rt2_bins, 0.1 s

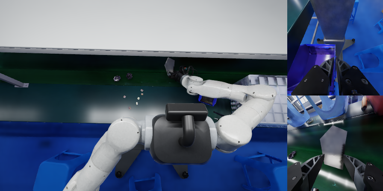R 438 -67 57, 64 42 -64, 25 -91 -34, 50. L -31 162 -54, 0 -59 -81, -100 -1 0, 3. Camera -9 135 1030, 26 0 -96, 3 -100 1

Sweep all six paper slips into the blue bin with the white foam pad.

0 119 126 127 126 127 141 130 128 128 128 128 128 128 255
